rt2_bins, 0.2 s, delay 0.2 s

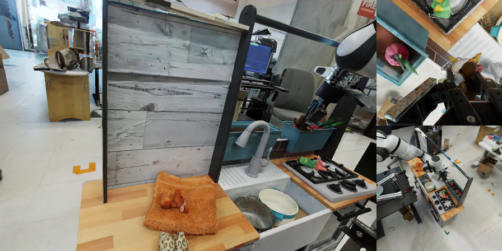R 698 -188 315, 25 7 -97, -67 74 -12, 31. Camera 270 496 497, 84 -40 -37, -36 -92 16

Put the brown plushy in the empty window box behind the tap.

0 137 149 130 130 123 125 255
